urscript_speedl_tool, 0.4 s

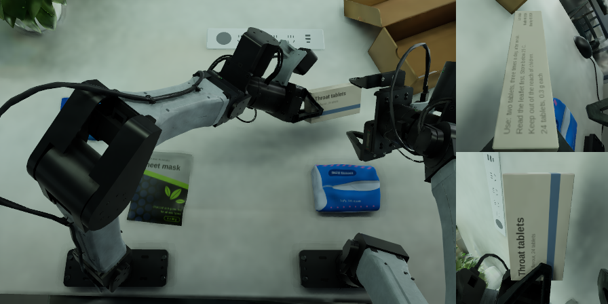R 224 553 271, -35 70 62, 8 68 -73, 98. L 159 604 296, 88 48 -1, 37 -71 -60, 24. Camera 717, -1 95 32, 100 1 0

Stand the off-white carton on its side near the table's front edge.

speedl(in_tool([0.000, 0.001, 0.006, -0.01, 0.00, 0.00]), a=5) # right
rq_move(0) # right
speedl(in_tool([0.000, -0.001, 0.001, 0.00, 0.00, 0.01]), a=5) # left
rq_move(205) # left
